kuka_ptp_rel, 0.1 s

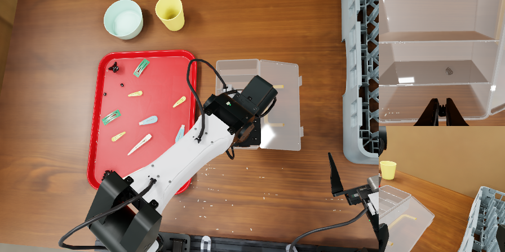R joints -2 2 2 0 -21 -13, 237 -194 206, 94 34 -2, 34 -92 22, 94. L joints -36 108 78 -57 -1 -38, 282 32 81, 4 -4 -100, 2 -100 4, 9. Camera 149 3 869, 19 19 -96, 5 -98 -18

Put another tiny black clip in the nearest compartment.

L: PTP_REL {A1 0.05, A2 0.96, A3 0.47, A4 -0.33, A5 0.08, A6 0.05}
L: GRIP(5.6)
